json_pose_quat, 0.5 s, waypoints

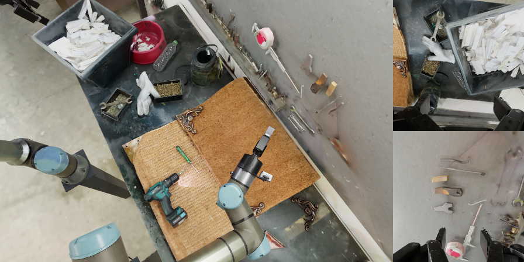R 784 -139 401, 90 39 18, 20 -1 -98, 52. L 313 622 580, 48 -2 -88, -1 100 -2, 88. Camera 392 -245 1210, 19 30 -93, 84 -55 0
{"right": {"position": [0.784, -0.139, 0.401], "rotation": [0.622, -0.552, 0.326, -0.449], "gripper": 0.052}, "left": {"position": [0.313, 0.622, 0.580], "rotation": [0.245, -0.006, 0.969, -0.011], "gripper": 0.088}}

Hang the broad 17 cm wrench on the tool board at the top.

{"right": {"position": [0.730, 0.045, 0.430], "rotation": [0.701, -0.611, 0.090, -0.357]}, "left": {"position": [0.311, 0.624, 0.581]}}
